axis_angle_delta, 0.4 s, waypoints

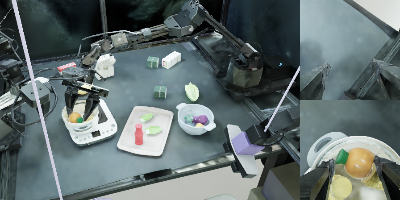R -85 195 90, -52 47 -72, 67 75 0, 46. L -227 308 199, -21 -14 -97, -58 81 1, 48. Camera -857 203 744, 74 -24 -62, -31 -95 0

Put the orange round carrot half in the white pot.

right position: 0.0 0.0 0.0; rotation: -0.99 -0.17 0.02 0.2; gripper: 6.1
left rotation: -0.97 0.21 -0.07 0.1; gripper: 4.8
